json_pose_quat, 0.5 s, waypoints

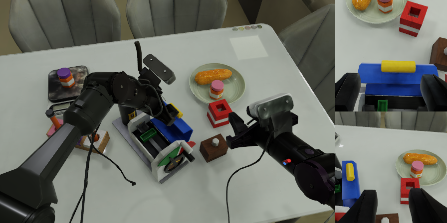R 329 -215 239, 88 21 -44, 23 -97 -1, 31. L 429 -51 188, 34 -53 -78, -87 -50 -5, 59. Camera 13 7 743, 57 -9 -82, -16 -99 0
{"right": {"position": [0.329, -0.215, 0.239], "rotation": [0.065, -0.842, -0.093, -0.527], "gripper": 0.031}, "left": {"position": [0.429, -0.051, 0.188], "rotation": [0.147, 0.812, -0.480, 0.299], "gripper": 0.059}}

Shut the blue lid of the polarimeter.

{"left": {"position": [0.425, -0.059, 0.172], "rotation": [0.161, 0.816, -0.480, 0.280], "gripper": 0.060}}
